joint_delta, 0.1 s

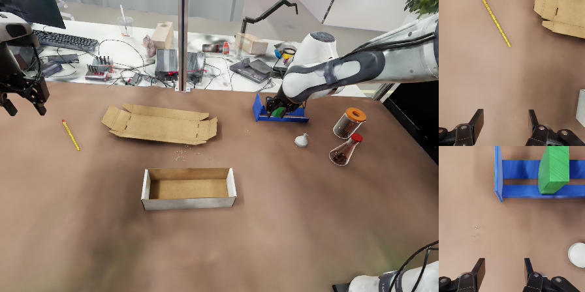R joints 17 22 -3 -113 -2 145 16, 639 -367 149, 17 0 -99, -1 -100 0, 52. L joints -27 -13 9 -132 3 119 -23, 455 390 299, 0 0 -100, 7 -100 0, 59. Camera 3 2 717, 63 -16 -76, -9 -99 13

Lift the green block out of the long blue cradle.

R478560497581502488473501 L500500500500500500500501
